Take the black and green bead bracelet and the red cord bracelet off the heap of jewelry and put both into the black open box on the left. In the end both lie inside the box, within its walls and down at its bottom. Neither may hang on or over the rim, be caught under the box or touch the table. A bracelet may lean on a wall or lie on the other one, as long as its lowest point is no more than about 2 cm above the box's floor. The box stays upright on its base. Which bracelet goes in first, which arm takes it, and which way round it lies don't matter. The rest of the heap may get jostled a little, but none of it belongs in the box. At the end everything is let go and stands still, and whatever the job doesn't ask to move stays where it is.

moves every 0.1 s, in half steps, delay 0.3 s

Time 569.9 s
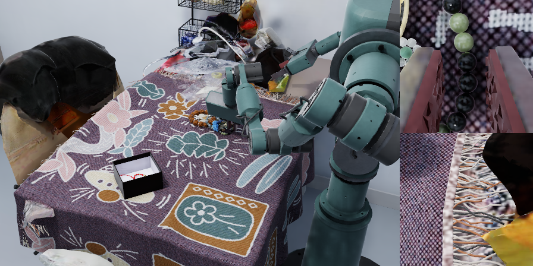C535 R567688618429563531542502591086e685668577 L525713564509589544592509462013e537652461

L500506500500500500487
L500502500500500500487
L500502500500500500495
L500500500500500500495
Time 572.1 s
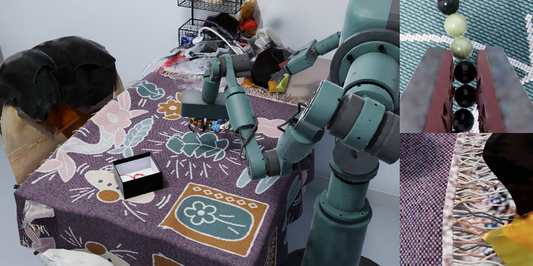C535 R567688618429563531542502591086e685668577 L497696538490591540599507509006e535661450

L417488419496456498495
L416494422496464498495
L417496424497470500495
L424504429498484501495
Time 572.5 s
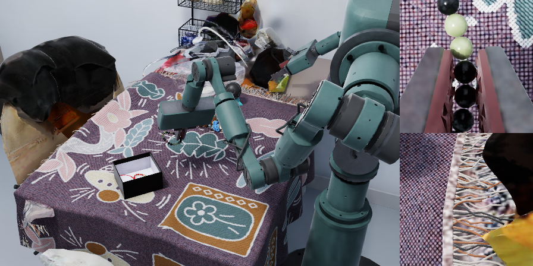C535 R567688618429563531542502591086e685668577 L481694523480592533593507537006e533663446

L431512436
L450512449
L468508468
L484504487
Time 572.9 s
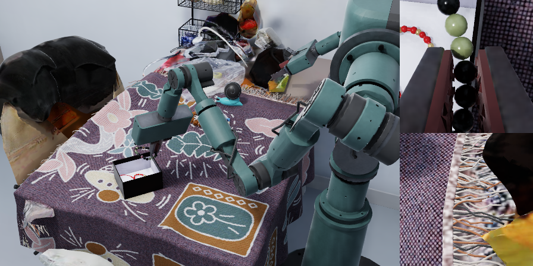C535 R567688618429563531542502591086e685668577 L464694506475593527585508553006e528663442

L495500496
hold
hold
L500514500
